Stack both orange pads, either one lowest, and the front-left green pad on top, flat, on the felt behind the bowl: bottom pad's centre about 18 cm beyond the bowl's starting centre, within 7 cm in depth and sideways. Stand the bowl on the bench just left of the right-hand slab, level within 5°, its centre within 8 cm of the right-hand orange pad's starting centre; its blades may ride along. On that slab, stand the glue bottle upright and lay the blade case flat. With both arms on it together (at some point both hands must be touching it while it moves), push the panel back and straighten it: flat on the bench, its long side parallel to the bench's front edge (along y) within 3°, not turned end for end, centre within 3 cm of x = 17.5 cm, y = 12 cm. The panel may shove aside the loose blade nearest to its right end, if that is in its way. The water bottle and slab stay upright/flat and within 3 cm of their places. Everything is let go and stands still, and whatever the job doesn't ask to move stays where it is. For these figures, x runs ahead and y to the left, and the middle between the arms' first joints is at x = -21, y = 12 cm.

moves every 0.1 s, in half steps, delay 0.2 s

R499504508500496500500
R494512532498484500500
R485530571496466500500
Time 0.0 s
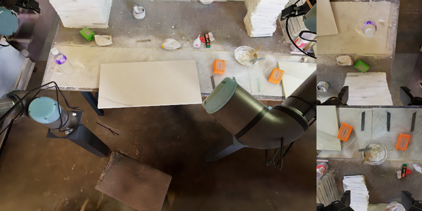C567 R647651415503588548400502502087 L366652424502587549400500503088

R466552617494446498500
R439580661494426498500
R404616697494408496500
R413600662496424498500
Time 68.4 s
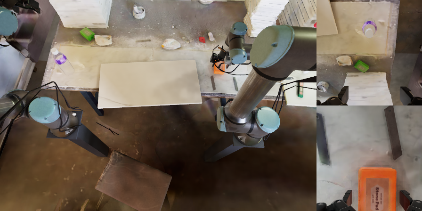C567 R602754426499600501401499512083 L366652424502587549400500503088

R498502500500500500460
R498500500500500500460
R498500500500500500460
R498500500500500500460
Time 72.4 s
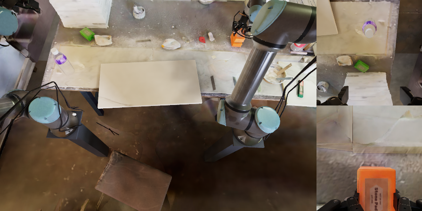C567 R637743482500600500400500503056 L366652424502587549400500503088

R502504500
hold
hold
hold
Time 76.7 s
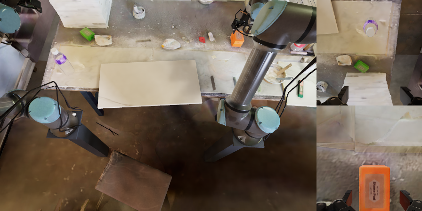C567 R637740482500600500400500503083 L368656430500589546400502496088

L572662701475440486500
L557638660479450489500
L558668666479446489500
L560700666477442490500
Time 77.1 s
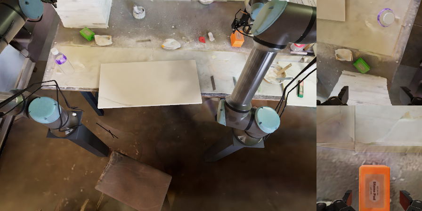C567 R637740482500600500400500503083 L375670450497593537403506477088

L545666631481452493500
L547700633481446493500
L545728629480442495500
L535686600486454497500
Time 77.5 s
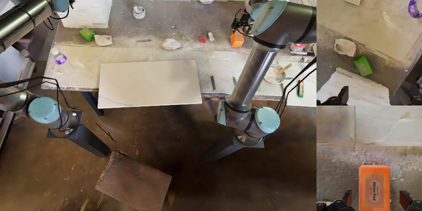C567 R637741482500600500400500503083 L381691468493596528411507456088

L533710594484452497500
L530718582484452499500
L525724572486452501500
L520708559486456501500
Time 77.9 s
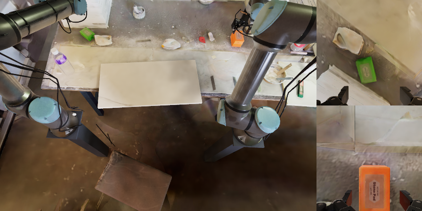C567 R637741482500600500400500503083 L386719481489598518424504436088

L515664541490466501500
L510610525494478500500
L505566516496486500500
L503534508498494500500
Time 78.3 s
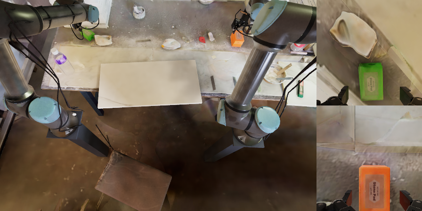C567 R637741482500600500400500503083 L388739487487598512434500425088

L502516504
L500508502
L500504502
hold
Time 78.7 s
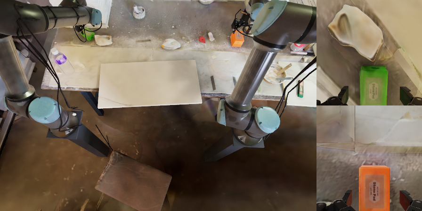C567 R637741482500600500400500503083 L388743488486598511436499424088

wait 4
L500510498
L500520496
L500532494
L500542494
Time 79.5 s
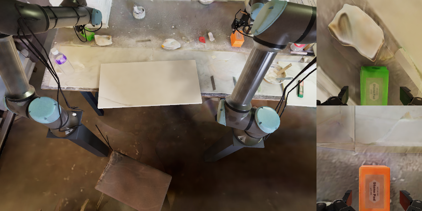C567 R637741482500600500400500503083 L388744488486598511436500423088

L500546494
L500548496
L500540496
L500536496
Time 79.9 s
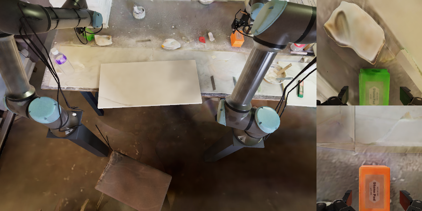C567 R637741482500600500400500503083 L388749488486598511436500423088

L500534498
L500530498
L500526498
L500520498500498500460
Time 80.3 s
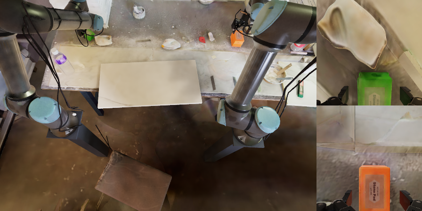C567 R637741482500600500400500503083 L388753488486598511436500423088

L500514498500498500460
L500508498500498500460
L500506498
L500504498500500500460
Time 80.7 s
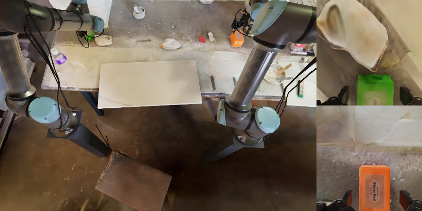C567 R637741482500600500400500503083 L388754488486598511436500423065

L500502498500500500460
L500502496500500500460
L500500498500500500460
L500500498500500500460
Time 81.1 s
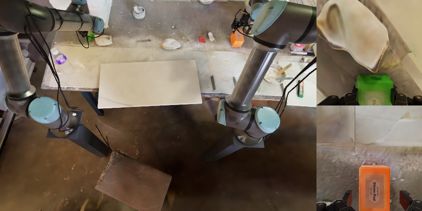C567 R637741482500600500400500503083 L388755488486598511436500423054

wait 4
L500486500
L500474500
L500462500
L502454502
L502458504
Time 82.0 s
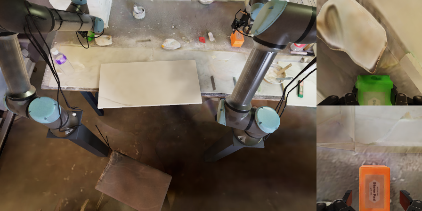C567 R637741482500600500400500503083 L388754487486598511436499423054

L502456502
L502454502
L502460502
L502456498
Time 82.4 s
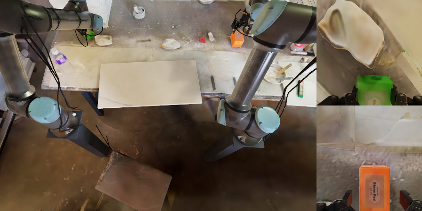C567 R637741482500600500400500503083 L388749487486598511436499423054

L502456494
L501458492
L501458488
L501458484
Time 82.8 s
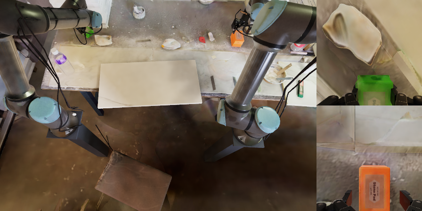C567 R637741482500600500400500503083 L388744486486598511436500423054

L501460480
L500460476
L500460472
L500460470
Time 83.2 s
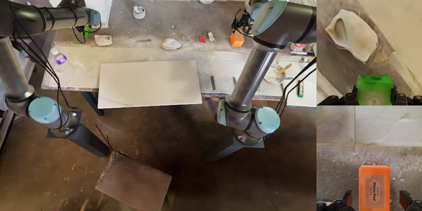C567 R637741482500600500400500503083 L388739483486598511436500423054

L500466476
L499476484
L499484492
L500490496
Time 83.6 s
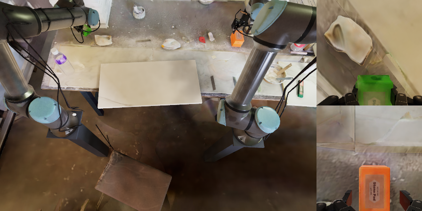C567 R637741482500600500400500503083 L388736480486598511436500423054

L500492500
L500494500
L500496502
hold
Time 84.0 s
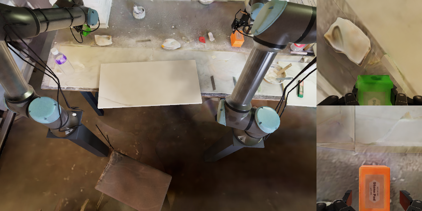C567 R637741482500600500400500503083 L388735480486598511436500423054

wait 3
L506498502500502500490
L518498505498510500490
L539496507498520500490
L565494511496532500490
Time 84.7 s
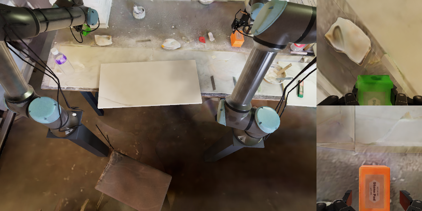C567 R637741482500600500400500503083 L388734480487598512435500424054

L595494513494546500490
L623492515494560498490
L651488513492574499490
L675486512492586499490
